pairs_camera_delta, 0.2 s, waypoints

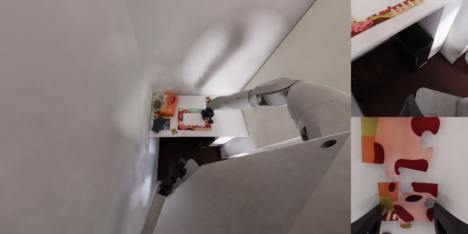R 288 0 1077, 2 43 90, -99 12 -4, 51. L 49 295 747, 47 -29 83, 79 55 -26, 0. Base. Head -38 65. Camera 983, 0 -43 -90

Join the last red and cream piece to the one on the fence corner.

R: position x=+1 y=-1 z=-1 grip=-5 | L: position x=+0 y=+0 z=+0 rotation rx=+0.1 ry=+0.0 rz=+0.0 | base forward=+0 left=+0 turn_left=+0.0 | head pan=+0.0 tilt=-0.1
